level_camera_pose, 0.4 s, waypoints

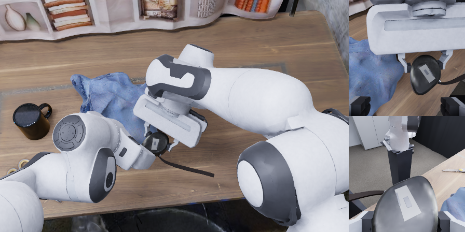R -43 946 429, -39 71 -58, -84 -3 53, 59. L -118 875 397, 28 89 35, 78 0 -62, 76. Camera 1127, 0 88 47, 100 0 0
R489736357461571442416497553059 L470719349528589535578500438076

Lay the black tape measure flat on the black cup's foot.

R483734356456571445420497559018 L472720345531587539579500438078
